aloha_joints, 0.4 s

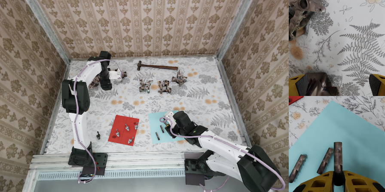R joints 42 61 21 -10 -4 -5, 196 -119 60, 43 46 -78, 73 -68 0, 9. L joints -6 122 103 -58 -6 71, 461 272 91, 21 8 -97, -94 -24 -22, 73. Camera -152 -30 946, 52 6 -85, 7 -100 -3
[-0.100, 2.134, 1.793, -1.019, -0.101, 1.230, 0.79, 0.731, 1.073, 0.359, -0.175, -0.064, -0.079, 0.10]

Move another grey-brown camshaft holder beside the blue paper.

[-0.146, 2.488, 2.346, -1.129, -0.094, 1.842, 0.79, 0.731, 1.073, 0.359, -0.175, -0.064, -0.079, 0.00]
